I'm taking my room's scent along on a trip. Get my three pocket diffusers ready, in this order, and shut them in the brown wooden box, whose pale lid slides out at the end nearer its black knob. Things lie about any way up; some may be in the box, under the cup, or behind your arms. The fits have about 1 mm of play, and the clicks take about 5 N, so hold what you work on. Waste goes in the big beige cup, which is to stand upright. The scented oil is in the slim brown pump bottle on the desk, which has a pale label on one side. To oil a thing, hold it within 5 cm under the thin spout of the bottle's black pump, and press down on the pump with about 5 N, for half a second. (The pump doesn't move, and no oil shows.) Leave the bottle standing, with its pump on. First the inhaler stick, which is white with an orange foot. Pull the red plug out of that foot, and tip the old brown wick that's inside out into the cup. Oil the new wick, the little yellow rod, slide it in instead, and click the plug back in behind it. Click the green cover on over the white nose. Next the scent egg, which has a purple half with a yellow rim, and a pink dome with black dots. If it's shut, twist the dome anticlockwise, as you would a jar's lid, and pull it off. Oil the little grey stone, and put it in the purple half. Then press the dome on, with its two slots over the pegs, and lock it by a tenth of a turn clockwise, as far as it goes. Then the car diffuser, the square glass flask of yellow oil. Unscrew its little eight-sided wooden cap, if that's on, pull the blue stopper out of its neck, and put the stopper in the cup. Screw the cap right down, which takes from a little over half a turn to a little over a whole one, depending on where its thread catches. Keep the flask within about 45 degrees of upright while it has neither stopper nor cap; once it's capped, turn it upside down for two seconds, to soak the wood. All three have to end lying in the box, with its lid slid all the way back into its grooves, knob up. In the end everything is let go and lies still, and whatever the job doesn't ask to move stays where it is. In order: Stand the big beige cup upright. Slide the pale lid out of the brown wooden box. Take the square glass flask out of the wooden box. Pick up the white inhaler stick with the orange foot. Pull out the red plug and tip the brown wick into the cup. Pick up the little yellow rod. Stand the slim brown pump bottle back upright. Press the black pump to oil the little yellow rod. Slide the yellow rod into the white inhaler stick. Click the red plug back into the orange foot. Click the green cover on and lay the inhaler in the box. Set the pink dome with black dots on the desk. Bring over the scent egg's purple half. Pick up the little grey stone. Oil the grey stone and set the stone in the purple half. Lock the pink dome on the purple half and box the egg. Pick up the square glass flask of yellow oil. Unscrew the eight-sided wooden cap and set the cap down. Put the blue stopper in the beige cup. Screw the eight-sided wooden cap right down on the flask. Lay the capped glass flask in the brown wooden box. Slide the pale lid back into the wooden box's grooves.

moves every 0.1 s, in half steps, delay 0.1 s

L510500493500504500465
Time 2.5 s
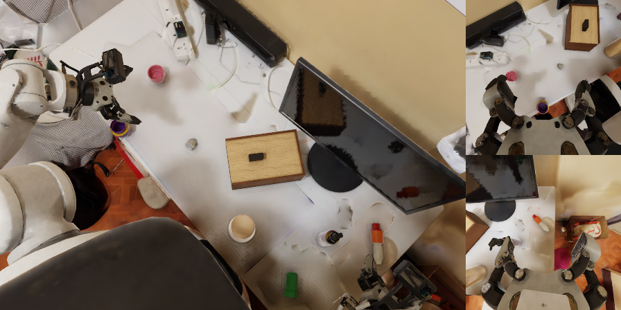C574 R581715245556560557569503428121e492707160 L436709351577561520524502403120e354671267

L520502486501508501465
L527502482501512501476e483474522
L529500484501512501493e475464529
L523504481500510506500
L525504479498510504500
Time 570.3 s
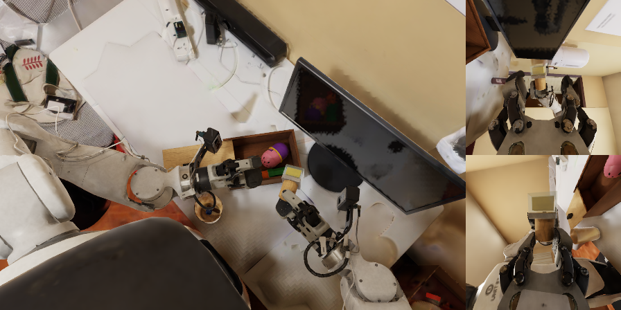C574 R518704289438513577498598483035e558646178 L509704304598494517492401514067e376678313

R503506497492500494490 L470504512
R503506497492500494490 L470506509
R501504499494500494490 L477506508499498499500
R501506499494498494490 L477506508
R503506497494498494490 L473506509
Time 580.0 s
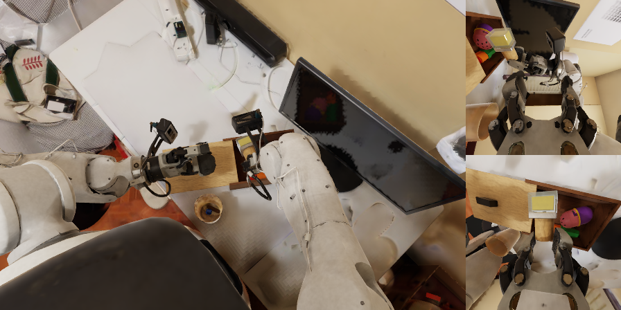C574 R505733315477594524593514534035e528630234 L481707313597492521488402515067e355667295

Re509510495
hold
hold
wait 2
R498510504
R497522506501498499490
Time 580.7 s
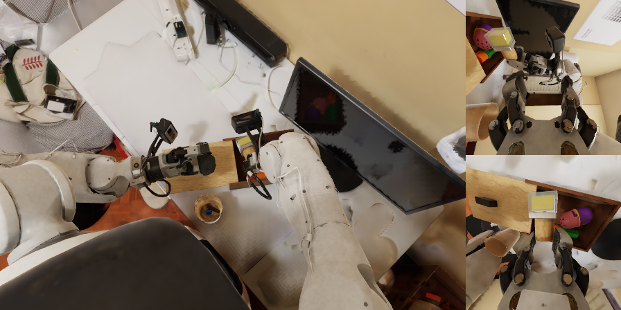C574 R505733315477594524593514535035e529632234 L481707313597492521488402515067e355667295

R496546501
R496556498
R497548497e500548500
R497538500e503544497
R496532501
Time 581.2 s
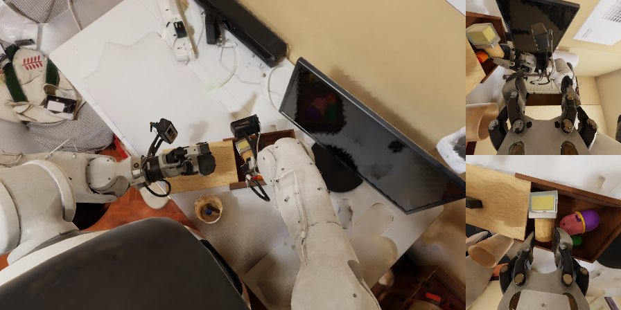C574 R505743316478595524592512536035e527639235 L481707313597492521488402515067e355667295

R497530500
R497524500
R496518498
R497512500
R497512500e504522493
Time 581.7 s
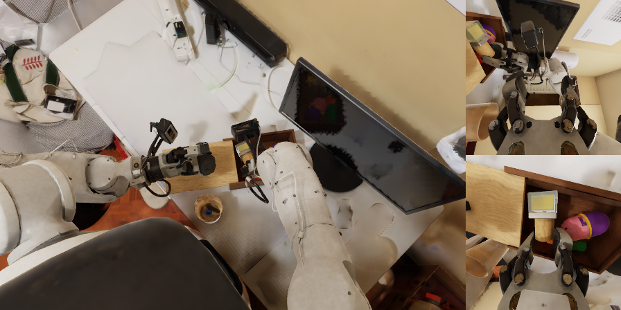C574 R505749316477594524593513535035e526645235 L481707313597492521488402515067e355667295

R497514500e506526492
R494514500
R497512500
R500508500500500500514
R497504500500500500509
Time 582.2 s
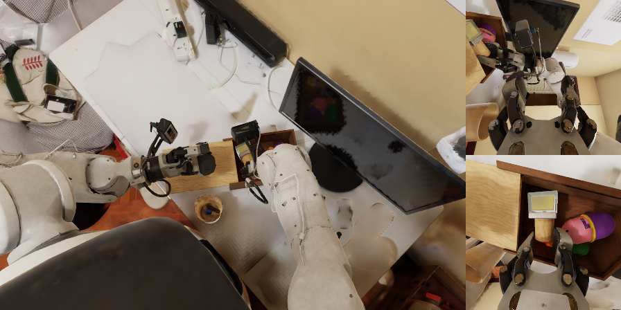C574 R505752316477594524593513535035e527649234 L481707313597492521488402515067e355667295

R497500500500500500507
hold
hold
hold
hold
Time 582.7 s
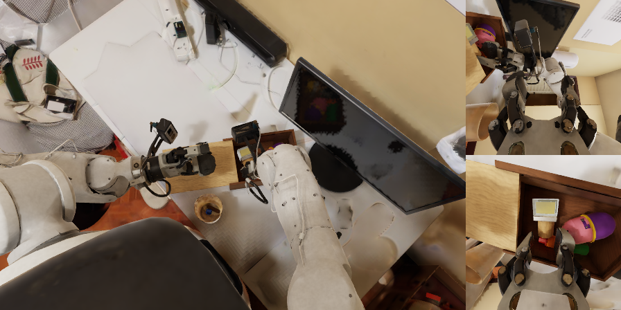C574 R505752316477594524593513535043e527649234 L481707313597492521488402515067e355667295

hold
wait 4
R500494500 L497504500508500503469
R500486500 L492508500515502507469
R501476501 L487514501520504509479
R504470502 L486516503521506510495
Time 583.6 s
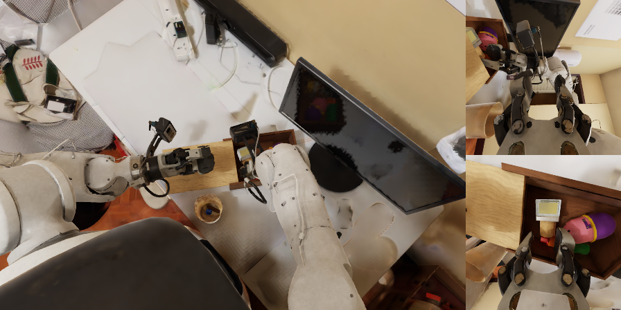C574 R504751316477594524593513535043e527648234 L480708313598493519491401508040e354666294

R504468502 L486516503524504510500
R503480500e513498490 L490510501515502507500e493498487
R503480500e514500489 L493508501508502506500e495500486
R499478499 L493506501510502504500
R500472500 L493506501513502505500
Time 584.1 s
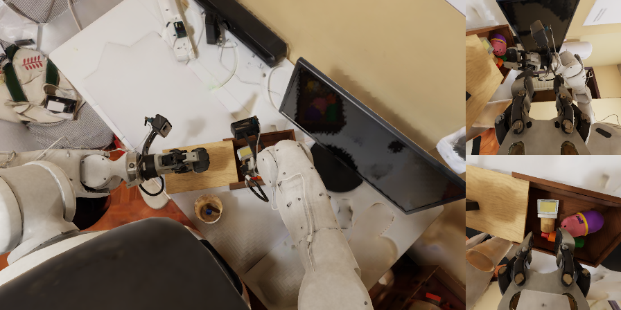C574 R504745316477594524593513535043e530645233 L478710313599497515498400493037e353664293

R503468500 L491508503514502506500
R503468500 L491508503514502506500
R501472501 L493508501511502506500
R507474502501498499460 L493508501511502506500
R510472502503496497460 L493508501513504505500
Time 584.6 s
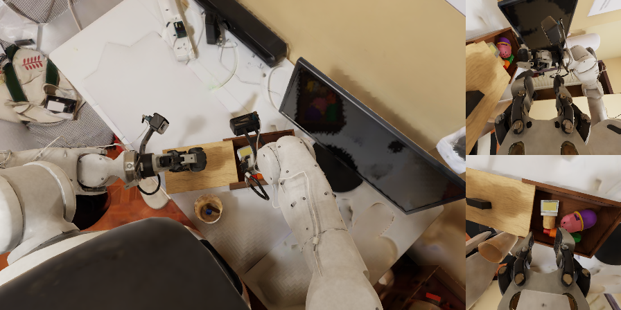C574 R504738316477594524593513535037e532641232 L476712313599500512502402482037e352663293

R513470502503494497470 L491510503514504506500
R513470502503494497490e511490492 L491510503514504506500
R513470502e510492490 L491508503513502507500
R507478502501498499500 L493506501510502504500
R514480503502494496500 L494504500510504504500
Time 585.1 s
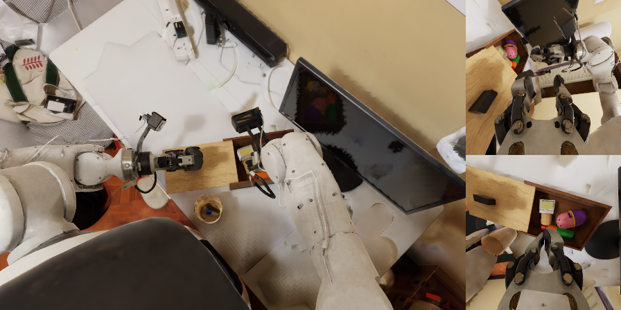C574 R507731316478594525591511539000e534637230 L474715313599504510507405471037e352662292

R521480502503490494500 L494506500513504505500
R525478503503490494500 L493508501514502506500e496498490
R525478503503492494500 L492508500513502507500e496498487
R527478505504492493500 L492508500511502506500
R524480505503492494500 L494504500511502503500
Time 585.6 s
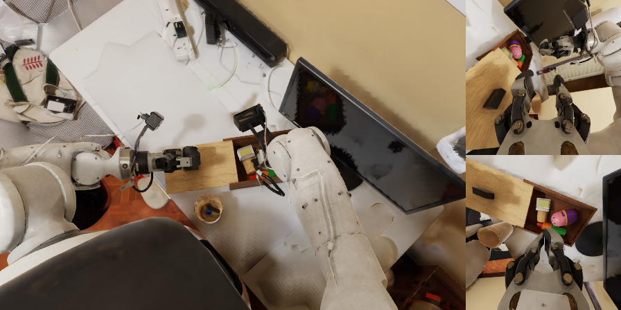C574 R511726317480595526588506547000e535634229 L473716313599508508511409461037e351661291

R523484503503492494500 L494506503511502503500
R527484502504490493500 L491508503513502505500
R531482504504490493500 L491508503514504506500
R530482502504490493500 L493508501513504507500
R530482505506490494500 L493508501514502506500
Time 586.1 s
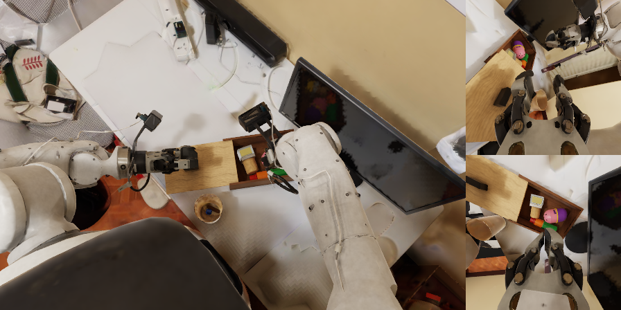C574 R516721318483595527584500554000e536631228 L471718313599512506513414451037e350660290

R523486503504492496500 L494504500510502504500
R525494503503492494500 L494504500510502504500
R531498504504488493500 L493506498514504506500
R537500504506486492500 L492508500517504506500
R537500504504488490500 L492508500517504506500
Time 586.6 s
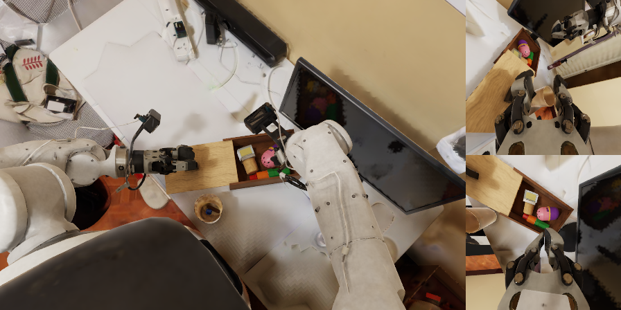C574 R521719318484594529578494562000e536629227 L469720313599516505516420442037e350659290

R528498503503492494500 L493504501513502505500
R524506505503492494500 L494502500510502504500
R527514505504490493500 L494504500513504505500
R527520502504490493500 L494506500514504506500
R527520502503490494500 L493506501514502506500
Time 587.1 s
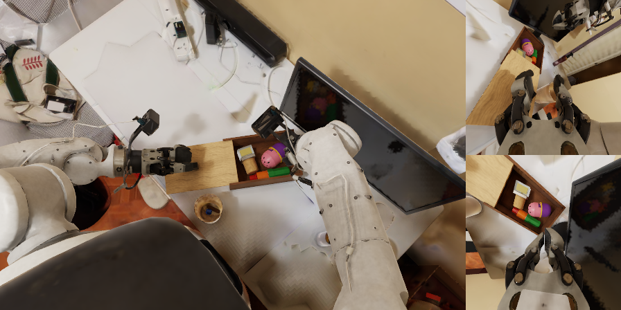C574 R528721320487594532570486570000e537630227 L467723313598521504518430431037e349657289

R528520501503490494500 L494504500513504505500
R523516501502494496500 L494502500508502503500
R517518500502494496500 L496502501508502503500
R520522503503492494500 L496504498510502504500
R520526500502492496500 L496504498511502503500
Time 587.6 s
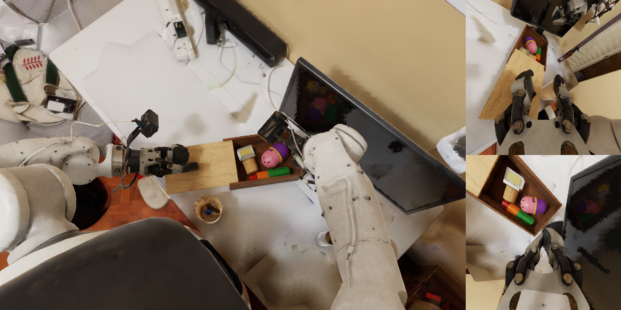C574 R533725321489594533564481574000e537633227 L466724313597525504520438424037e348656289

R520526500502492496500 L496502498511504503500
R520526500503492494500 L496504501510502504500
R520528500503492494500 L496504501510502504500e499500490
R520528500502492496500 L496502498510504504500
R513518499 L497500500507502502500
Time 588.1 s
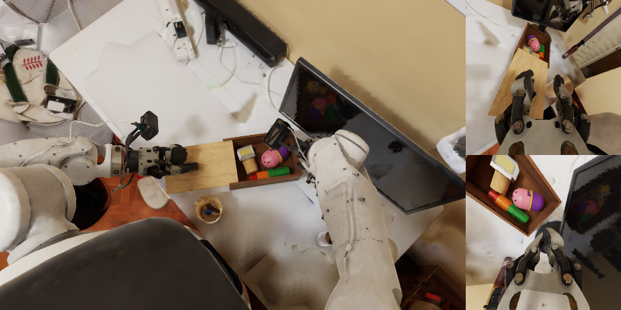C574 R537730321490593535558476578000e536636228 L464726313596529504520445419037e348656288

R513518499501496499500 L499502499507502502500
R517522500503492497500 L496504498508502503500
R521528499503492494500 L494504500508502503500
R520528500503494494500 L494504500508502503500
R518526502502494496500 L496504498510502504500
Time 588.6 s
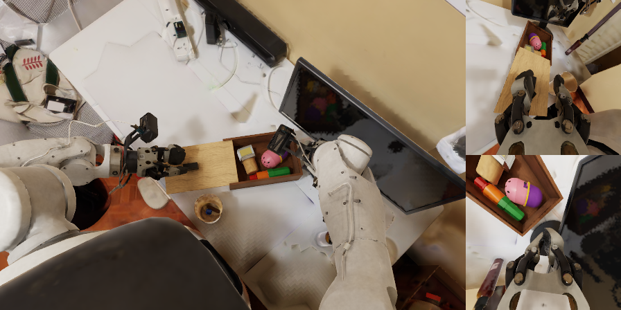C574 R541736322491593537551473581000e535640229 L463727313595532505520452414037e347655287

R518524502502494496500 L496502498508502503500
R517522500502494496500 L499500499508502503500
R516520499502494496500 L497502500508502503500
R510514499
R506508497 L494504500511504503500
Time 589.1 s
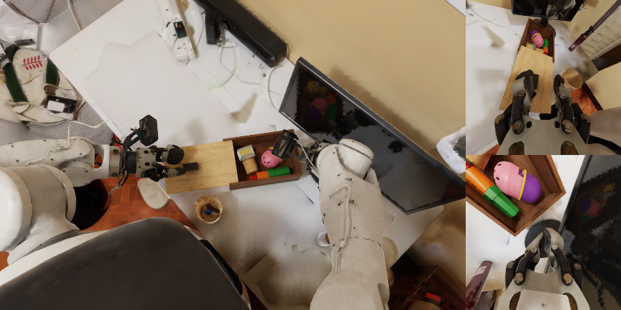C574 R545740323492592538546469583000e534644230 L462728313594534505520459411037e347654286

L492508500517504506500
L490510501518504507500
L493506498517504506500
L494504500514504506500
L494504500513504505500
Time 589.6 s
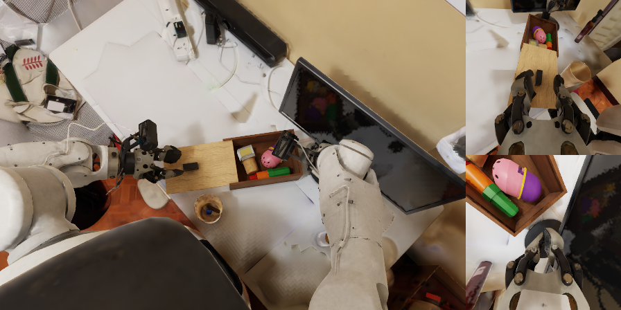C574 R545741322492592538545469584000e533645230 L460731313592539507519474405037e347653286

L494506500513504505500
L494506497513504505500
L494504497513504505500
L496502498508502503500
L496504498508502503500
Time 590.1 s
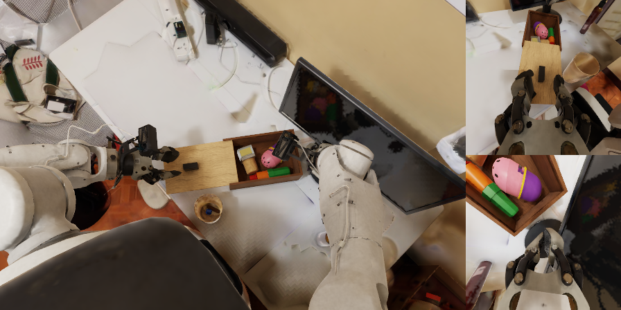C574 R545741322492592538545469584000e533645230 L458733313590542509517485403037e346652285

L496504498513504505500
L494504497513504505500
L494506497510504504500e497500489
L494506497510502504500e499502487
L496504498513502505500
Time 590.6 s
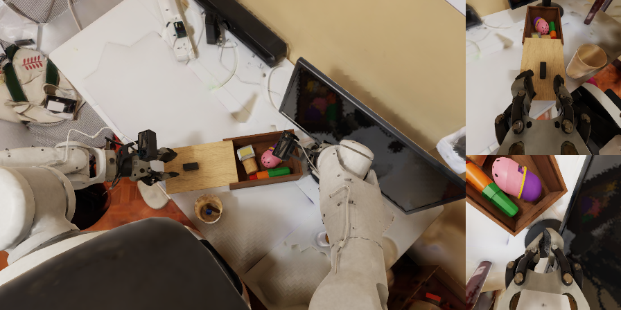C574 R545741322492592538545469584000e533645230 L456734313588545511515496401037e346652284

L497502497507502502500
L500500494
hold
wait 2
R497506500500500500504 L510506499
R496510498 L517510500
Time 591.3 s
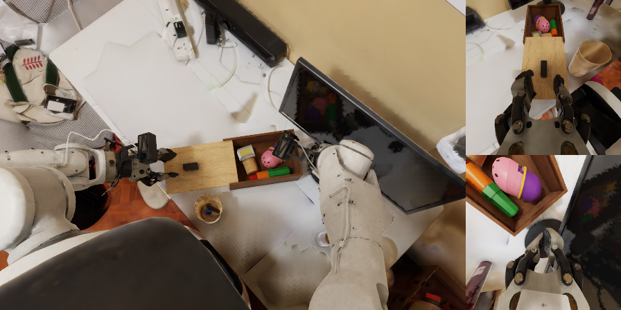C574 R545741322492592538546469584000e533645230 L456735313588546513514500401037e346652284

R496510501 L515508505
R494512503 L514508506
R493514501 L515510505
R492514500 L517508503501500499500
R494512500 L515506505
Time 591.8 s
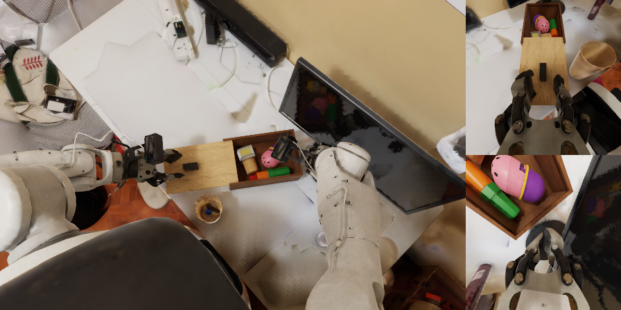C574 R545744322492592538546470584000e533647230 L459737313588546512514500401037e347656285

R496510501 L513506505
R496510501 L513506505
R494510503 L511506503
R494510503 L511504503
R494510503 L511504503
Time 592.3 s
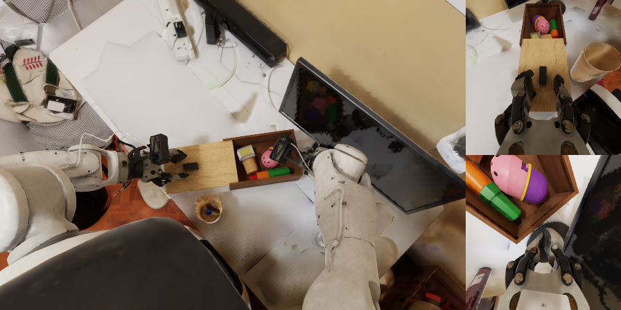C574 R544747322492592538546470584000e532649230 L462739314588546512514500401037e349659285

R494510503 L510504504
R494508503 L508504503
R496506501 L508504503
R496504501 L511504503
R496504501 L511504503
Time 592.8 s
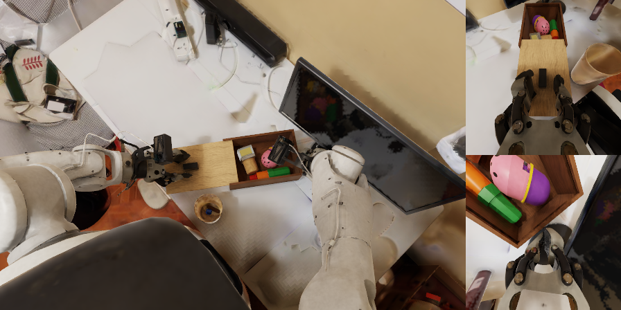C574 R543749322492592538546470584000e531651231 L464740314588546512514500401037e350661286

R496504501 L511504503
R494504503 L510506504
R493504501 L510504504
R493504501 L506502503501500499494
R493502501 L503502503501500499494
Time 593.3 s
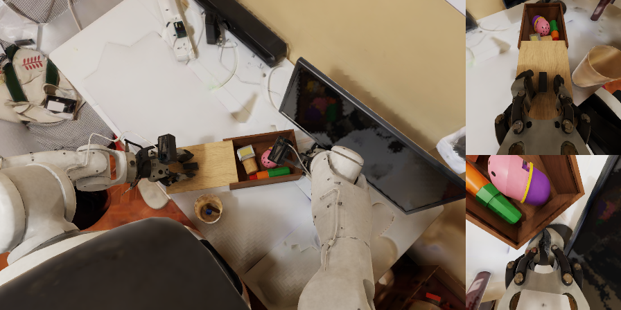C574 R544750322493592538546469583000e531651231 L466741314588545513514500401036e351663286

R493502501 L501502501500500500487
R493502501 L500502500500500500487
R493502501 L500502500500500500487
R493502501 L500502500500500500487
R493502501 L500502500500500500489
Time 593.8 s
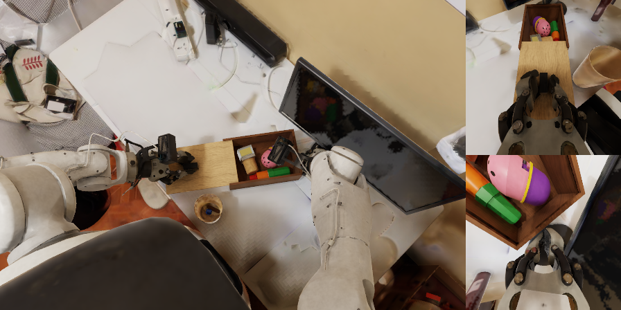C574 R544750322493592538546469583000e531651231 L467741315588545513514500401020e351664286

R493502501 L500502500500500500490
R493500501 L500502500500502500494
R494500500 L500500500500502500494
R494500500 L500500500501500501494
R494500500 L500500500501500501504
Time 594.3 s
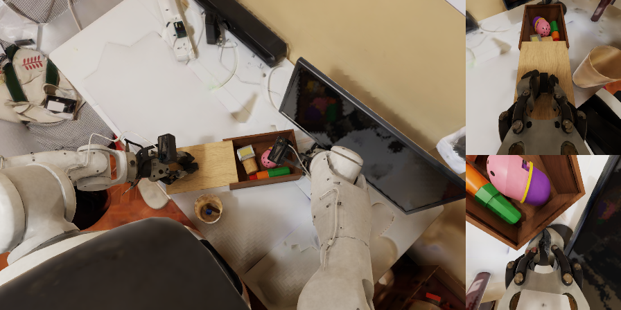C574 R544750322493592538546469583000e531651231 L467741315589544513514500401017e351664286

R494500500
R494500500
R494500500
R494500500
R494500500
R494500500
R496502501
